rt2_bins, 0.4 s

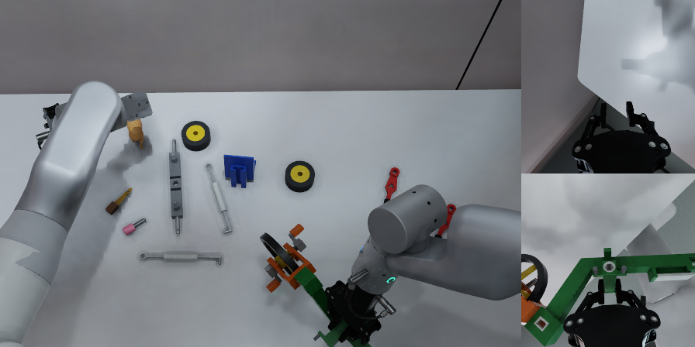R 302 -38 140, -31 21 -93, -77 -62 12, 16. L 633 440 134, 36 48 -80, -76 -35 -55, 29. Camera 110 81 1052, 44 0 -90, 1 -100 0

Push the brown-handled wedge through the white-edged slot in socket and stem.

0 128 128 128 128 128 128 255 119 126 118 117 135 138 152
